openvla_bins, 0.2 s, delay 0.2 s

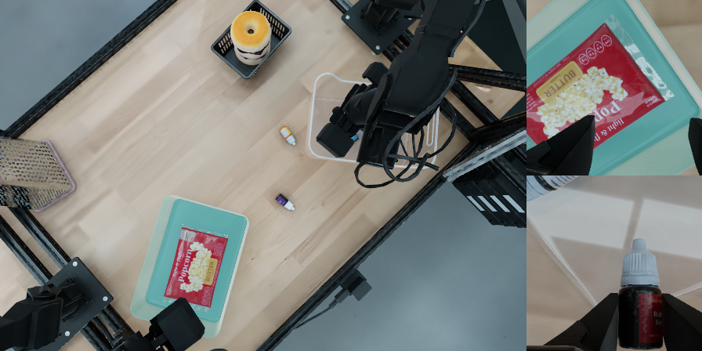R 162 -131 649, -20 -9 98, -60 80 -5, 18. L -169 259 505, 8 10 99, -80 60 1, 41. Camera 699, 1 -8 -100

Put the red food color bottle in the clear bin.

127 128 127 130 128 129 129 128 128 128 128 128 128 133
